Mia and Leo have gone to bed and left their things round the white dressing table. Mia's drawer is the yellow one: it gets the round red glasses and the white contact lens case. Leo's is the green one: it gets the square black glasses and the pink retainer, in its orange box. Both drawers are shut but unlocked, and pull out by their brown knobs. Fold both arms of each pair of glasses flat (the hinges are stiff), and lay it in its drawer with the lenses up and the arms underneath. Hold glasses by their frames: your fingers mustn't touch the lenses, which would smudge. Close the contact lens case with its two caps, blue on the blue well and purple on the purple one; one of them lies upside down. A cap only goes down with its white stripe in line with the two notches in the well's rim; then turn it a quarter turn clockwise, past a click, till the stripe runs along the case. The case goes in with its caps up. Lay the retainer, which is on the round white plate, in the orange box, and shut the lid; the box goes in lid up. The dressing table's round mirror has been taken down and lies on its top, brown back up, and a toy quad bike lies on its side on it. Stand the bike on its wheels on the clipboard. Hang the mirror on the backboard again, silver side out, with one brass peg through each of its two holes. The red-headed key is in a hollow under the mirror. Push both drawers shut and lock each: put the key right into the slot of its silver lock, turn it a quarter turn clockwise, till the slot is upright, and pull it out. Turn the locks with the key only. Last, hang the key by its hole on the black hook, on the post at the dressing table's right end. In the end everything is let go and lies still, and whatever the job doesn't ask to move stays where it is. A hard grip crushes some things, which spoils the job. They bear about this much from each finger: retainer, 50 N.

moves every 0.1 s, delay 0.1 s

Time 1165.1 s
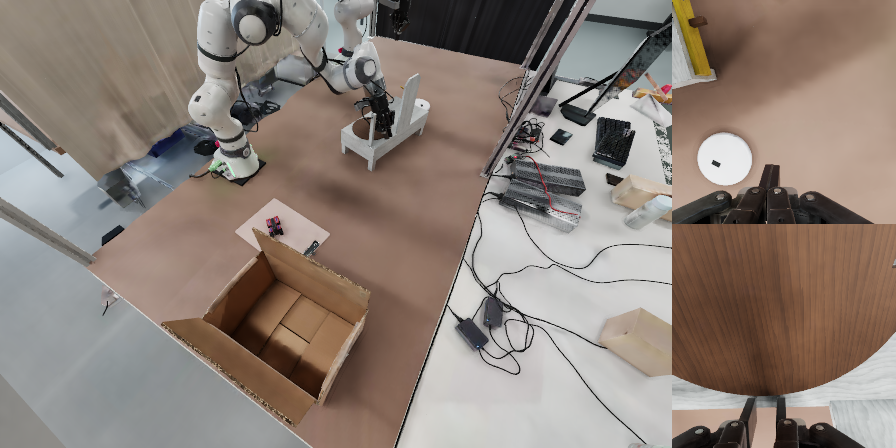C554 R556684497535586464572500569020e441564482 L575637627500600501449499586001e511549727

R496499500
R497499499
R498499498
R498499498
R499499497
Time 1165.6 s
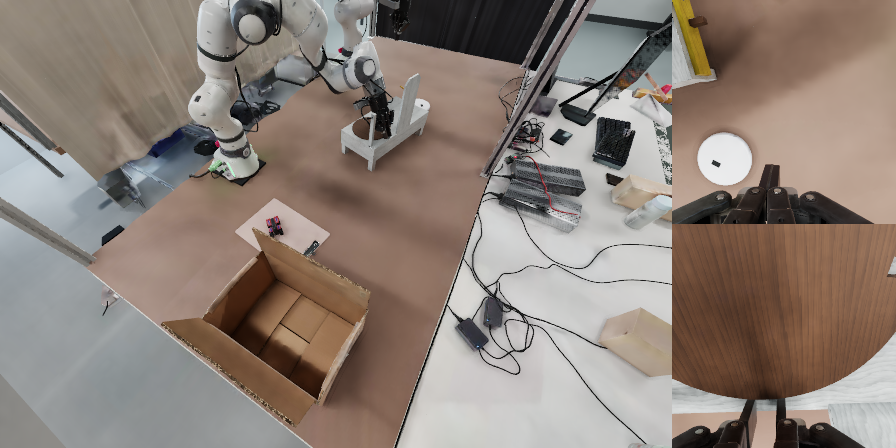C554 R555684498535587464572500569020e441563482 L575637627500600501449499586001e511549727

R499499497
R500499497
R500499497
R501499497
R501499498
R501499498
R499498501
R496498503
R494498506
R491498509
R490498511
R489498513
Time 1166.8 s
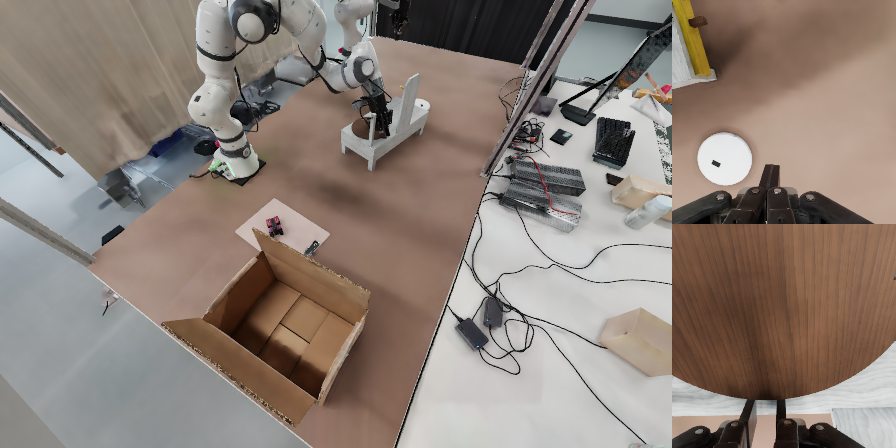C554 R554684499534587464572501570020e440563482 L575637627500600501449499586001e511549727

R489498513
R489498513
R489498513
R489498513
R489498513
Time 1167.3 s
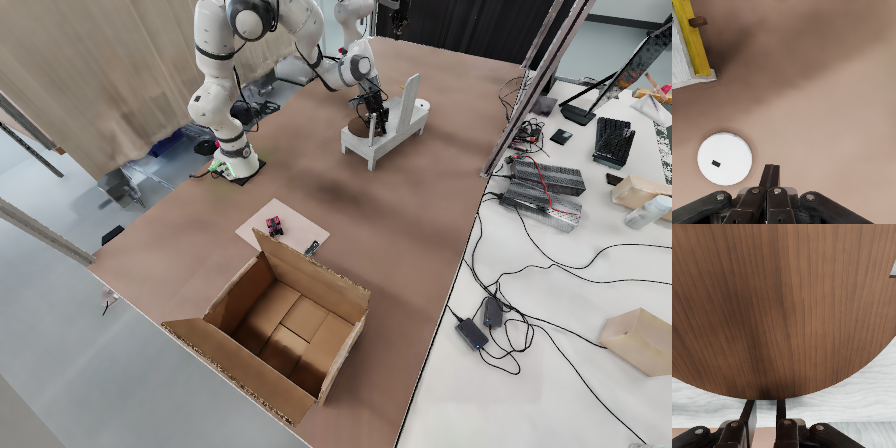C554 R550684503534587465571501571020e438562483 L575637627500600501449499586001e511549727

R489497513
R488497513
R489497513
R492497510
R495497507
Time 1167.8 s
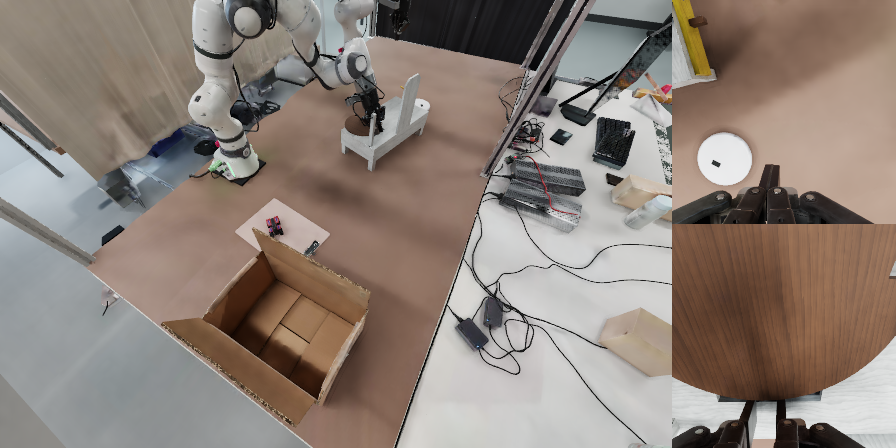C554 R547684506534587465570501571020e436560484 L575637627500600501449499586001e511549727

R498497505499503499500
R499496504499503499500
R500496504
R500496504
R501496504
